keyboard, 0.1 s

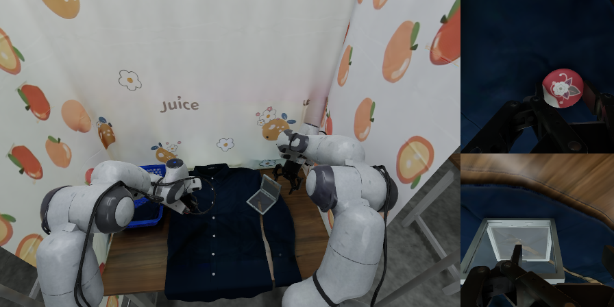R 219 981 714, -32 89 -32, 70 0 -71, 88. L -249 1055 658, 0 100 0, -86 0 51, 47. Camera 1069, -2 71 70, 100 3 0

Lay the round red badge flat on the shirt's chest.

L> x40
